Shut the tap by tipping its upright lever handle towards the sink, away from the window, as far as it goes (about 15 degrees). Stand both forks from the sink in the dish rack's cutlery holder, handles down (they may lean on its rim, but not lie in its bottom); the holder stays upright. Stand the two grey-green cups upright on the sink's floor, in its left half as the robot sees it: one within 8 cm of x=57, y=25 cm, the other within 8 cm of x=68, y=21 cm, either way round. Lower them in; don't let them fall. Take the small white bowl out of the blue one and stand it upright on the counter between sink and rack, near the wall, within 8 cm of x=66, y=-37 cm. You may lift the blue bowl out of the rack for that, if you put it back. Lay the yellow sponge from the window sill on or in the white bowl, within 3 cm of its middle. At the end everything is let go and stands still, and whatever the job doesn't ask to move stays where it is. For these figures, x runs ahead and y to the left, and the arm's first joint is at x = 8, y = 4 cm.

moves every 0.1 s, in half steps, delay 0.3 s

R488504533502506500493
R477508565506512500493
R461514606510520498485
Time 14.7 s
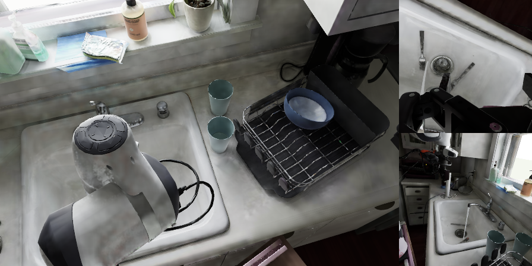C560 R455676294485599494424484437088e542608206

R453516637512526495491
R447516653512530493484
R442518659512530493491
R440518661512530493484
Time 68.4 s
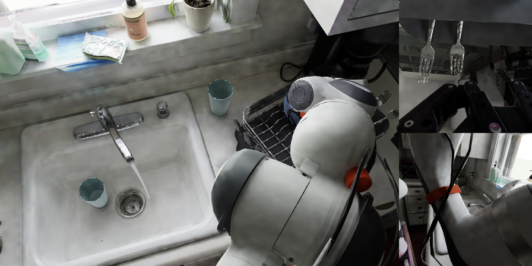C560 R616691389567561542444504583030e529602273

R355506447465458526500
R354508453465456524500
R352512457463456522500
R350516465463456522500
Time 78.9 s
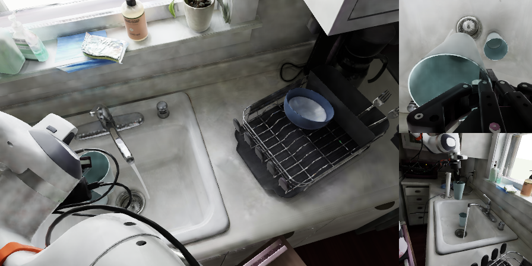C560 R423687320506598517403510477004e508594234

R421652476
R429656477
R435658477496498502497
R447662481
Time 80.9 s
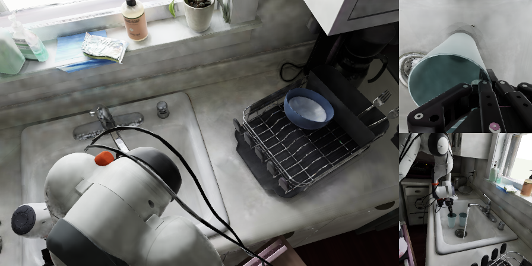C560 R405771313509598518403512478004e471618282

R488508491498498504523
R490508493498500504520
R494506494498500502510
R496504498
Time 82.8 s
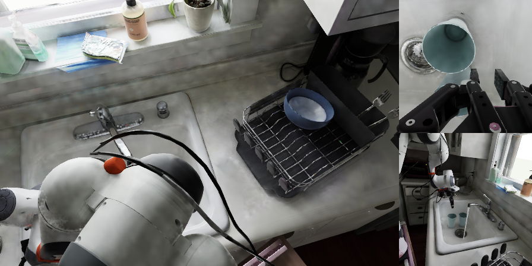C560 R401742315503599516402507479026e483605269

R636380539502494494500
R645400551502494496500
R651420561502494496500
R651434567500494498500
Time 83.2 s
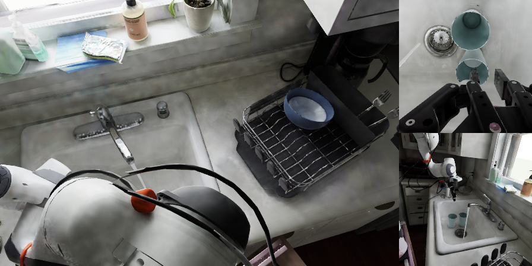C560 R412720320503598518403507478026e496596254

R649442567500494498500
R645446565498492498500
R643448561498492498500
R641450559498492500500
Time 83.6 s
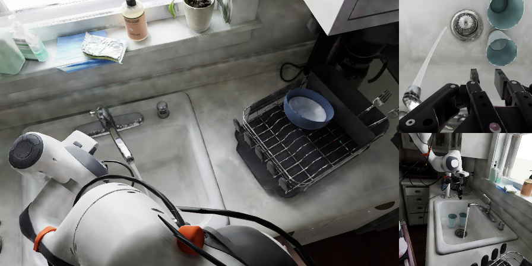C560 R432708334503598520403508477026e505594243

R643456555498492500500
R645460551498492500500
R646468543498492502500
R648474537498490502500
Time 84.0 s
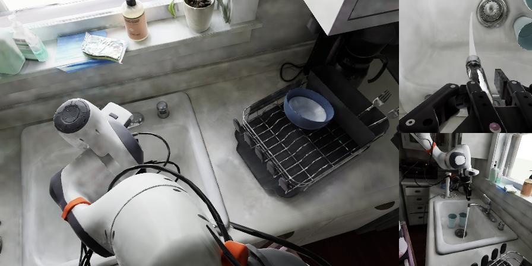C560 R452701348502598522403507476026e511593239

R650482531498490504500
R651488527498490504500
R651496523500490504500
R649500519500490506500
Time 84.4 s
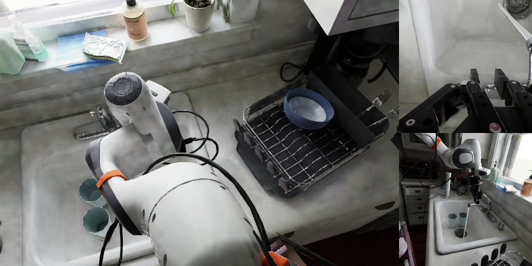C560 R474696358501597523404507474026e515593238

R647506519502488506500
R645508519502488508500
R645508519502488508500
R643510523502488506500
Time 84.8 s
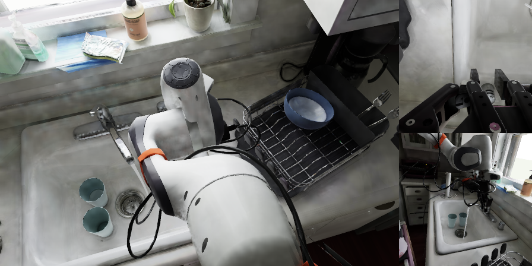C560 R499695364499597523404506472026e519594237

R644510529504490506500
R644510537504490506500
R646510541502490504500
R648510545502488504500
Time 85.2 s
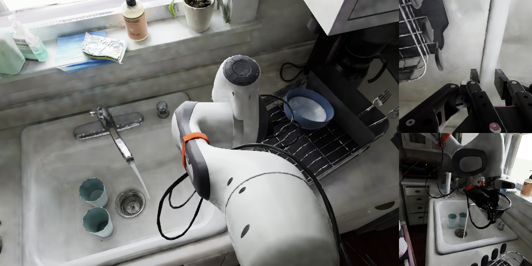C560 R522696367495597524405503469026e522594239

R648510547502488504500
R648510547502488504500
R647516551500488502500
R645520555498488502500
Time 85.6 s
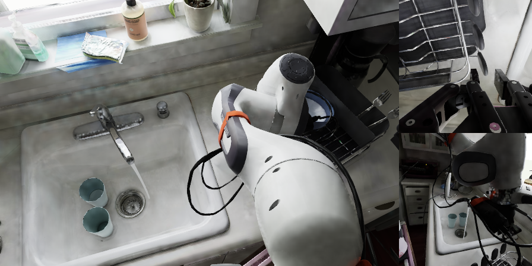C560 R545697373492596527406501467026e523594246

R641530565498490502500
R640538575496490500500
R618544574496490500494
R598546573496492500494
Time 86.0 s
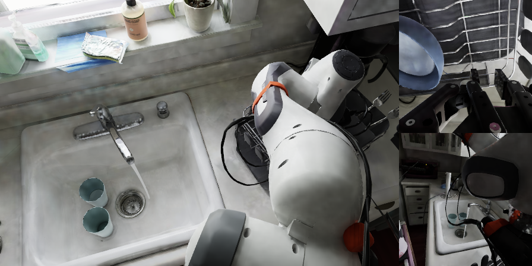C560 R568698379489595529406500465026e522596260

R559536555496492500500
R528524537496492502500
R505512522498492504500
R495502512500492506500
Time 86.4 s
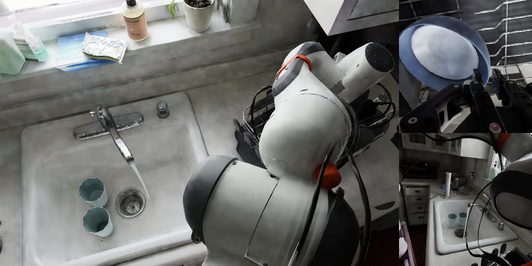C560 R585703387491596528407501464020e521602276

R494498506502494506500
R494498502502494508500
R496500500502496506500
hold
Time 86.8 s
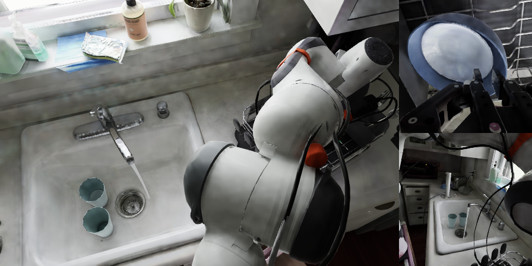C560 R586705390491596526407502463020e521605282

R496502500
R496502502
R496500502
hold
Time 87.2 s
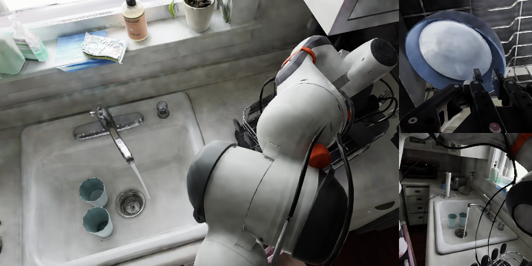C560 R586705390488596527408500461020e522605282

hold
hold
R496526506
R491550512498500498500
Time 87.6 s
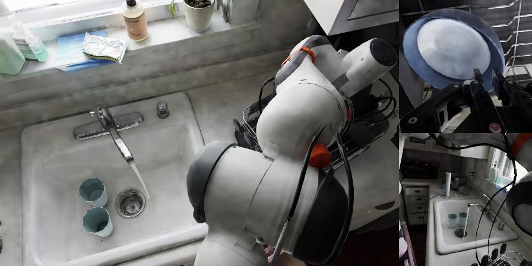C560 R585705390488596527408500461020e522605283

R485564515
R483566513
R482554509498502494500
R482540503496502494500
R480532497496502494500
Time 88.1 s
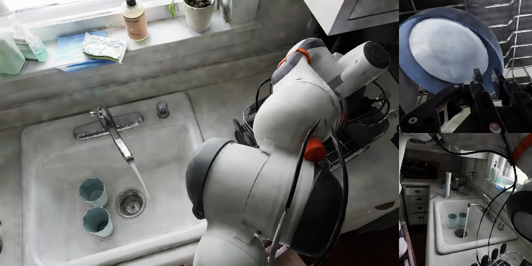C560 R582712392487596525408498460020e521607286

R478528495494502494500
R480528497494502494500
R484532497494504494500
R488534497492504494500
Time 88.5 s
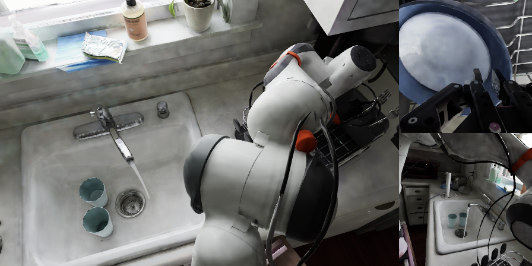C560 R580717393488596524409499459020e520609289

R492534498492506492500
R496526498494506492500
R498516500496506494500
R500512498496504494500
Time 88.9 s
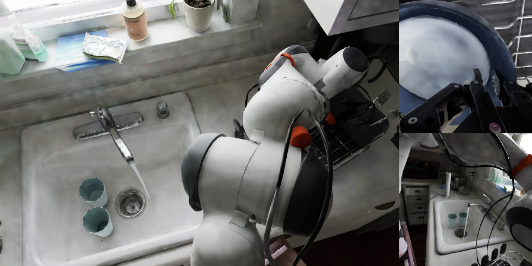C560 R578720393488597521409498459020e520610290

R502508498496504494500
R502508498496504494500
R502508496496506494500
R502508496496504494500
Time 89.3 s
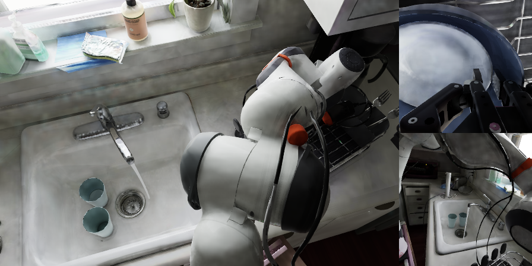C560 R578722393489597521409498459020e519610291

R502508496
R502506496
R502502496
R504500496
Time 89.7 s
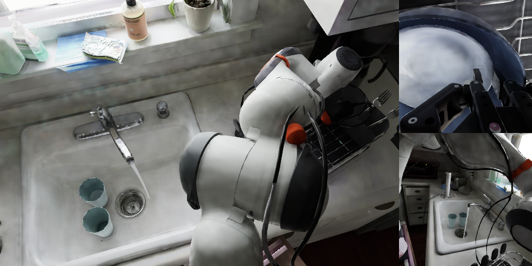C560 R578722393491598519408499461020e519611292

R504500496
R504500496
R504500496
R504500496
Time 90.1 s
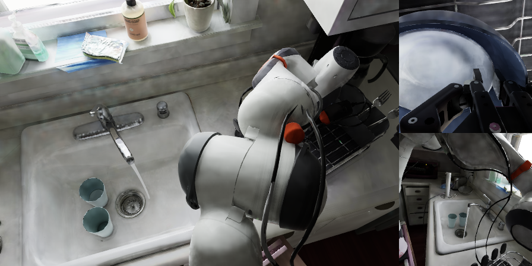C560 R578723393491598519408499461020e519611292

R504500496
R502500496
hold
hold
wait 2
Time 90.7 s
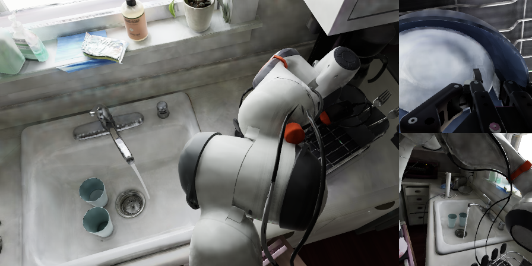C560 R578723393492598519408500461020e519611292

hold
R496498498502500500493
R494498498502500500493
R494498498502500500482
R496500496500500500488
R498500496500500502489
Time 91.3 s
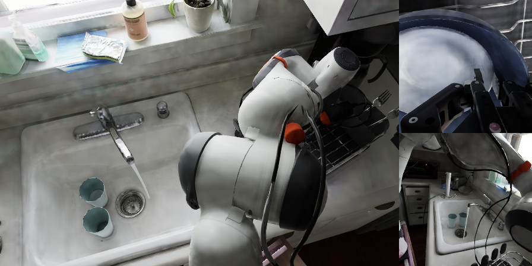C560 R578723393492598519408500461013e519611292

R492504492498500502492
R488504495498498504493
R486504495498498504493
R486494497500498506493
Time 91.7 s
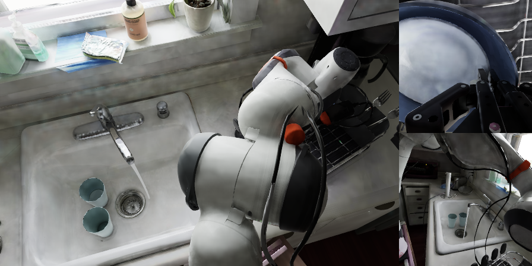C560 R579722393493598520408502462008e519610291

R488484497504498506493
R490472498506498508493
R492462500510498509493
R494448502514498507493
R496436502516498505494
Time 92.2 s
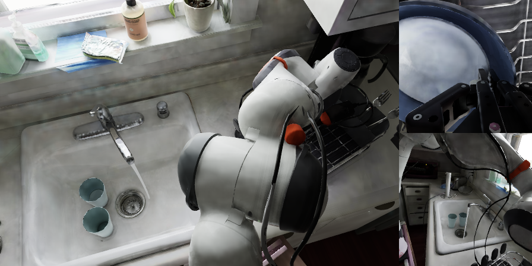C560 R579722393493598521408501462007e519610290

R498430500516500499495
R500428500516502495495
R498442500512502495496
R496458502510502498497
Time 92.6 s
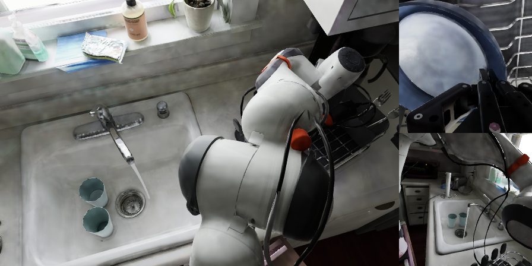C560 R579717392492597524407502462005e519607287

R500468504508502498497
R506474508506502498497
R510476509506502498497
R510474509506502498497
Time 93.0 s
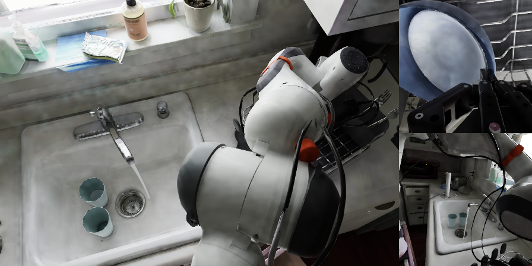C560 R578713391493596527408504462003e519605283

R510476509
R508480508
R504488506
R502496504
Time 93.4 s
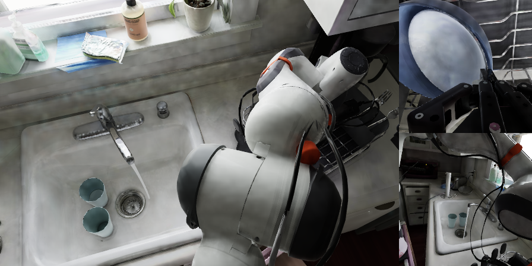C560 R578711392494596529408506462003e519604282

hold
R502502502
R502502502
R502502502
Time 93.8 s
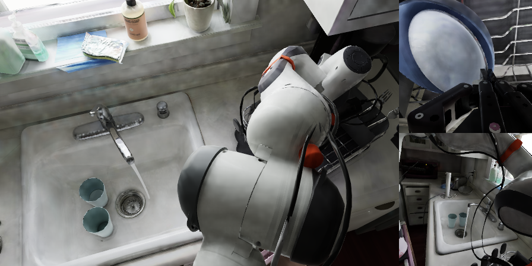C560 R579709392494595530407506463003e519603281

R502502502
R502502502
R502502502
R502502502
R502502502
R502502502
R502488500505502490497
R502472500511502479497
R489452489518500469498
R473436473526500465498
R449426450528498469497
R443444445521498483498
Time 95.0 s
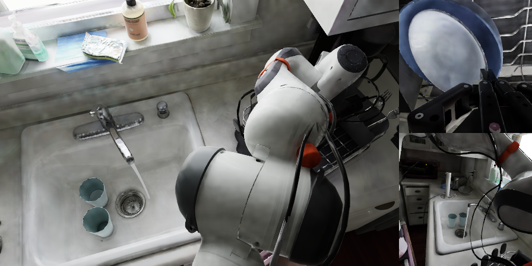C560 R582706394506594533408518464003e519602278

R437450435520498491498
R447460443516496495497
R425468446514498493498
R432478455510498496498
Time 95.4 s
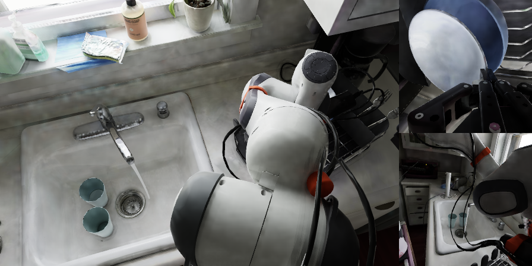C560 R577697391523587543414538467003e519597265

R408480455508500492498
R388488459504500490498
R366496463499502486498
R356506471495502486498
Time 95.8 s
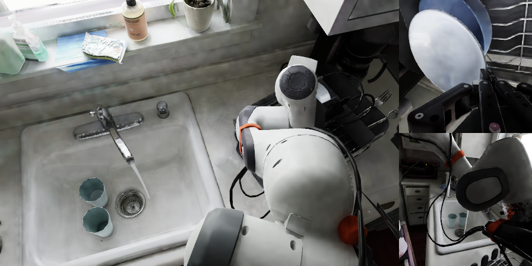C560 R568694386527584547416545469003e522595254

R359510481493504484498
R372516504493506486498
R383520524495506486498
R397528555496506490498
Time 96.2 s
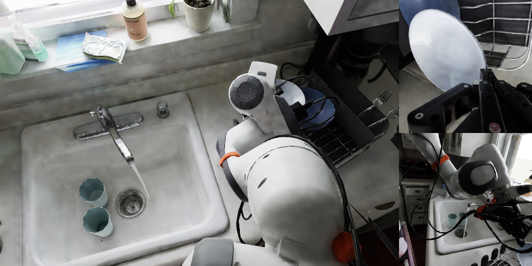C560 R544695384532582548420550468003e520594250

R404536583496506490498
R413542606496504492498
R416548620496504492498
R418556624496506494498
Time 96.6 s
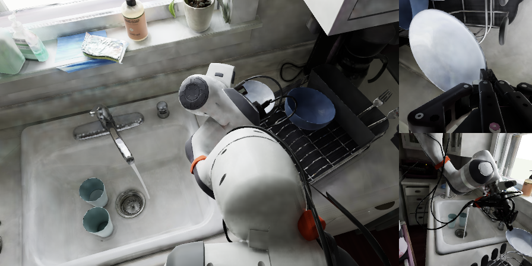C560 R523698389535581547421553468003e515595255

R416562624496506496498
R429588606496506496498
R444614589496506496498
R473638557496506496498
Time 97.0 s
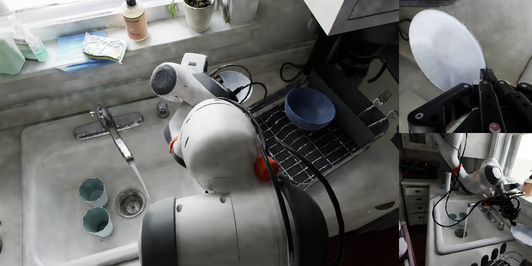C560 R509705404536580548422554467003e508600272

R494648538496506496498
R505632526
R513612521
R513578519
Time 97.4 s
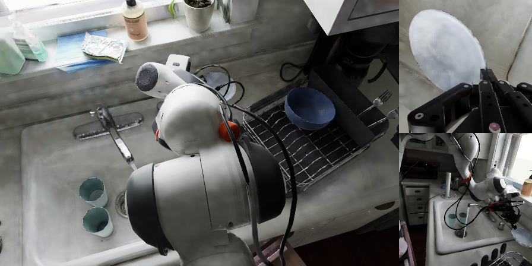C560 R500723413537581545422554467003e502608287

R511554517
R509532516
R509520514
R509510512
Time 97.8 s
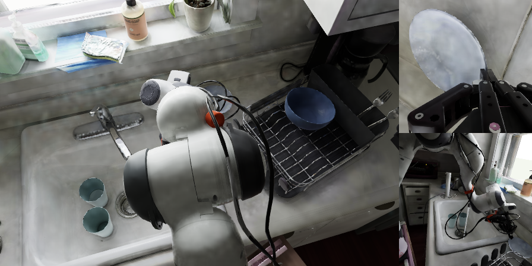C560 R501739414537582544422553467003e498615296

R510504509
R510502507
R512500505
R510500505502500498522
